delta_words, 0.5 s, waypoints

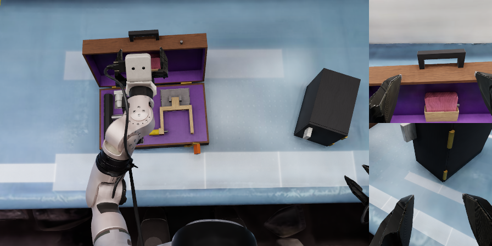R 414 844 106, -42 46 78, 88 0 48, 50. L -96 713 358, -6 29 95, 100 1 6, 83. Camera 940, 0 96 27, 100 0 0

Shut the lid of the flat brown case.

R right 0 open 1 L right 5 down 3 away 24 tipaway 3 open 1
